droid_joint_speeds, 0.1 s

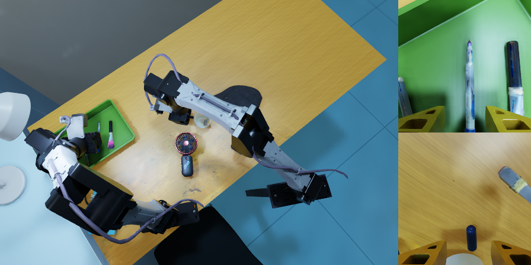R joints 47 151 143 -86 5 -21, 342 114 38, 1 -10 -99, 92 -38 5, 32. L joints 46 106 64 -31 28 46, 319 456 50, 52 -12 -85, -10 -99 8, 28. Camera 48 107 868, 25 -4 -97, -18 -98 -1

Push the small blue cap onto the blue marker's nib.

[0.00, -0.05, -0.22, 0.12, 0.01, 0.00, 0.66, -0.03, 0.11, 0.05, 0.03, -0.01, -0.03, 0.69]
